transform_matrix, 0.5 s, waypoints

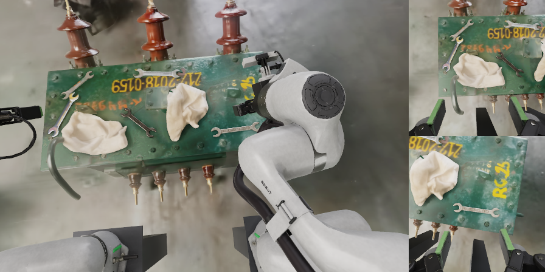R 369 -221 310, 41 9 -91, 23 -97 0, 72. L 351 358 398, 50 -1 -87, 2 -100 3, 91. Camera 62 -59 966, 32 -3 -95, -8 -100 0
right matrix: 0.881 0.233 0.412 0.369 0.213 -0.973 0.095 -0.221 0.423 0.004 -0.906 0.310; gripper: 0.072
left matrix: 0.868 0.022 0.495 0.351 0.033 -0.999 -0.013 0.358 0.495 0.028 -0.869 0.398; gripper: 0.091

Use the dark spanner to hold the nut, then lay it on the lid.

right matrix: 0.882 0.248 0.401 0.383 0.222 -0.969 0.110 -0.158 0.415 -0.008 -0.910 0.273; gripper: 0.071
